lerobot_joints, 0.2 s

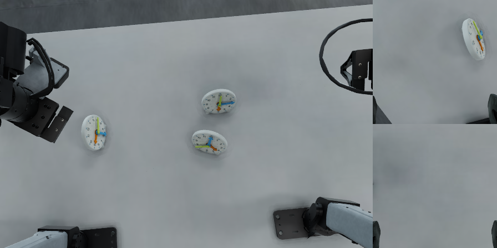R joints -13 77 98 -83 -6 -12, 277 -345 303, 47 0 -88, 1 -100 0, 98. L joints -7 83 92 -87 -11 27, 273 296 242, 23 15 -96, -51 -82 -25, 98. Camera 55 20 802, 28 -3 -96, -10 -100 0
{"right_j1.pos": -12.7, "right_j2.pos": 76.9, "right_j3.pos": 98.2, "right_j4.pos": -83.5, "right_j5.pos": -5.9, "right_j6.pos": -11.8, "right_grip.pos": 100, "left_j1.pos": -7.3, "left_j2.pos": 83.3, "left_j3.pos": 92.3, "left_j4.pos": -86.9, "left_j5.pos": -10.5, "left_j6.pos": 26.6, "left_grip.pos": 100}

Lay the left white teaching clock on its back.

{"right_j1.pos": -12.7, "right_j2.pos": 76.9, "right_j3.pos": 98.2, "right_j4.pos": -83.5, "right_j5.pos": -5.9, "right_j6.pos": -11.8, "right_grip.pos": 100, "left_j1.pos": -13.0, "left_j2.pos": 86.0, "left_j3.pos": 89.6, "left_j4.pos": -87.1, "left_j5.pos": -16.7, "left_j6.pos": 32.1, "left_grip.pos": 100}
